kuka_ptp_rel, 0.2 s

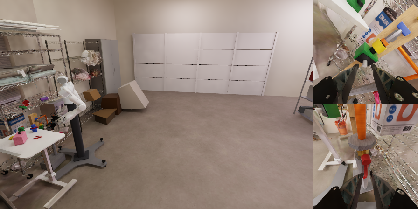R joints -109 -73 88 -82 -10 1 37, 332 -148 -180, 56 54 -62, 70 -72 1, 23. L joints 130 -98 -91 -102 -35 7 -18, 321 115 -68, 90 -27 -35, 7 -71 71, 39. Camera -412 2536 1026, -32 -88 -35, -94 35 0

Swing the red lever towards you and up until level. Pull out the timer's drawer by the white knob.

R: PTP_REL {A1 2.64, A2 -1.38, A3 -1.21, A4 3.90, A5 -0.84, A6 -0.64, A7 -1.16}
R: GRIP(16.5)
L: PTP_REL {A1 -2.86, A2 -0.14, A3 0.23, A4 2.56, A5 0.34, A6 -0.07, A7 0.60}
L: GRIP(38.2)
